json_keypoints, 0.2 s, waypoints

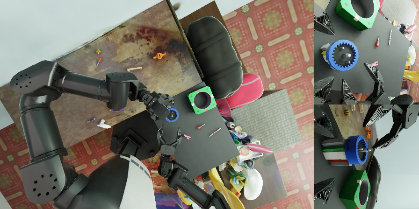R 319 -28 63, 85 47 -25, 48 -88 -1, 85. L 367 54 115, -1 -68 -73, -100 0 1, 87. Camera 416 173 819, -8 -7 -99, 66 -75 0
{"right": {"points": [217.7, -84.2, 92.9, 294.2, 17.9, 63.5, 344.6, -74.2, 62.3]}, "left": {"points": [367.8, 135.8, 202.4, 313.2, 53.7, 115.5, 420.7, 53.6, 114.5]}}

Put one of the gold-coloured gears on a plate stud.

{"right": {"points": [204.3, -98.2, 99.8, 281.0, 3.7, 70.4, 331.3, -88.1, 69.8]}, "left": {"points": [367.9, 145.4, 204.1, 313.6, 65.5, 115.0, 420.5, 65.2, 114.3]}}
